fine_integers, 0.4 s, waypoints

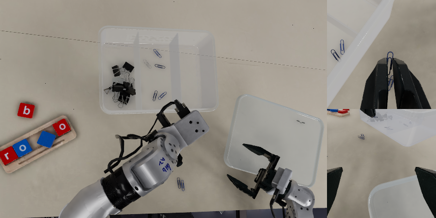R 242 -148 56, 51 84 -20, 85 -52 1, 82. L 321 12 70, 36 -50 -79, -81 -58 0, 6. Camera 293 208 700, 11 -25 -96, 0 -97 25
24155,-14765,5551,-17819,-10041,-14653,8180,32123,1226,7020,24175,-12465,8290,639

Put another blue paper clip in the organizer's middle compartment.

24164,-14773,5555,-17822,-10041,-14657,8180,34171,4291,12714,25832,-9456,9392,0
